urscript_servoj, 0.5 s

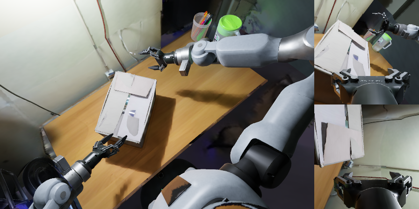R joints -104 -28 43 107 8 11 7, 581 -256 313, 72 54 -43, 34 25 90, 102. L joints 122 18 -56 -123 -113 9 24, 367 38 276, 22 -90 -37, -64 -42 65, 101. Camera 147 11 963, 30 -25 -92, -63 -77 0
servoj([-1.8119, -0.4941, 0.7430, 1.8647, 0.1346, 0.1935, 0.1297]) # right
rq_move(0) # right
servoj([2.1262, 0.3127, -0.9747, -2.1437, -1.9686, 0.1535, 0.4196]) # left
rq_move(1) # left

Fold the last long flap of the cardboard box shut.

servoj([-1.8096, -0.4940, 0.7430, 1.8647, 0.1354, 0.1937, 0.1285]) # right
rq_move(1) # right
servoj([2.0633, 0.2616, -0.9685, -2.1608, -1.9671, 0.2182, 0.4202]) # left
